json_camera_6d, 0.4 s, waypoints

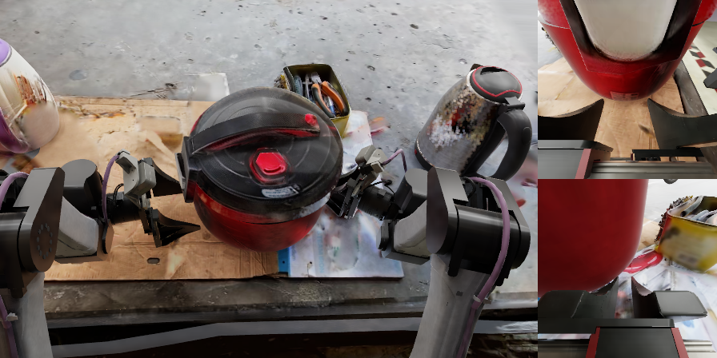R 111 18 839, -85 -44 30, 53 -63 57, 24. L -154 54 768, 96 -15 24, 26 79 -56, 87. Camera 710, 7 -58 -81
{"right": {"position": [0.111, 0.018, 0.839], "rotation": [0.056, -0.640, -0.766, 0.527, -0.633, 0.567], "gripper": 0.024}, "left": {"position": [-0.154, 0.054, 0.768], "rotation": [0.101, -0.600, -0.794, 0.262, 0.786, -0.560], "gripper": 0.087}}

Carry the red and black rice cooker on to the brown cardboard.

{"right": {"position": [0.127, 0.004, 0.839], "rotation": [0.050, -0.612, -0.789, 0.547, -0.645, 0.534], "gripper": 0.025}, "left": {"position": [-0.154, 0.054, 0.768], "rotation": [0.101, -0.600, -0.794, 0.262, 0.786, -0.560], "gripper": 0.087}}
